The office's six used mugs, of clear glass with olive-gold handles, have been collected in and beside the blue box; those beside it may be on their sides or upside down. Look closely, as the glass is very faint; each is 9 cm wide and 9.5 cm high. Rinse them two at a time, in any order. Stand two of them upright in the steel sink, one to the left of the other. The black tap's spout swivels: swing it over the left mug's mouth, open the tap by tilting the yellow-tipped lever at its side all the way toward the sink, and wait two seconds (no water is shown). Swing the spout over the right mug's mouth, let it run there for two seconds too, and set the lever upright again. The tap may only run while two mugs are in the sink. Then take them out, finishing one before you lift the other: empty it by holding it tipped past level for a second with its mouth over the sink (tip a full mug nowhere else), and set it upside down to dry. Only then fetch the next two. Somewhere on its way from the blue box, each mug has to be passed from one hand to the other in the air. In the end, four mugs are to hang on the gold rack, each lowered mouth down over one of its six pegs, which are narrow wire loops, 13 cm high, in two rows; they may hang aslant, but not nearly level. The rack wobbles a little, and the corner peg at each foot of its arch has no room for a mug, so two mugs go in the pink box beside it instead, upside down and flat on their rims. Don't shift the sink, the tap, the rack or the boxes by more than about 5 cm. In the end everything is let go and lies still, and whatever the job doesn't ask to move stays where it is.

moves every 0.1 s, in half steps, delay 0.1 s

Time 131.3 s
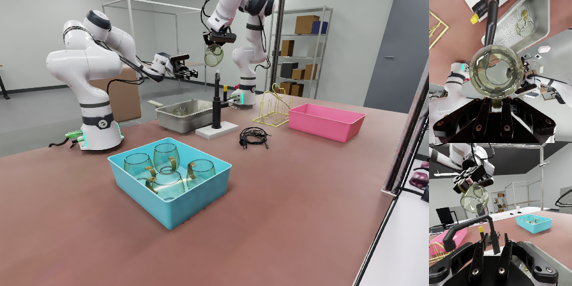C523 R468535565553516417415513449044e349479547 L496499568474570566404488475018e557438629

R467544475561486533500 L600528534477524505490
R465546475561488533500e501360391 L599538530480520503490
R462550478560488535500e512366384 L599544526480516503490
R458552479560488535500 L595548521482514502490
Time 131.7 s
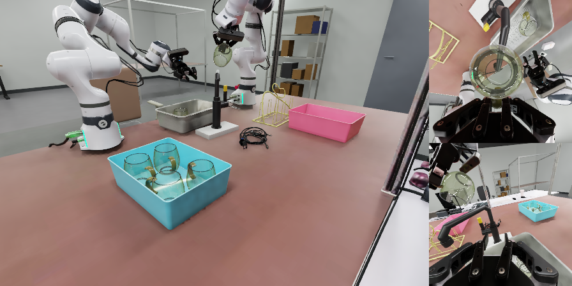C523 R467538561556541428418515445044e347463535 L510502571479574564402483488018e557435636

R456556479558488536500 L593550519482512502490
R450564481558488538500 L592552517482510502490
R448572481558488538500 L590554516482508502490
R450578487556486538500 L592554516482508500490
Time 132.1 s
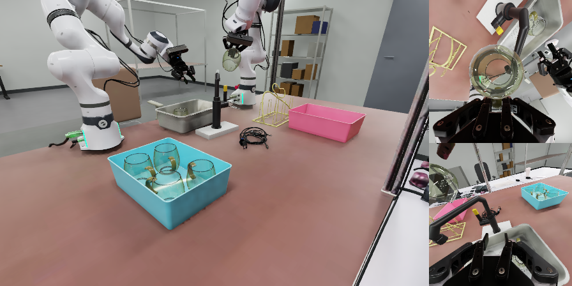C523 R465541557554561442420517442044e347450522 L521508571480576561402480494018e557433640

R451582491554486539500 L592554517482510500490
R454584498552486539500 L593552519482512500490
R459580501550484538500 L591550520480514503490
R463576507550486538500 L591550522480516503490
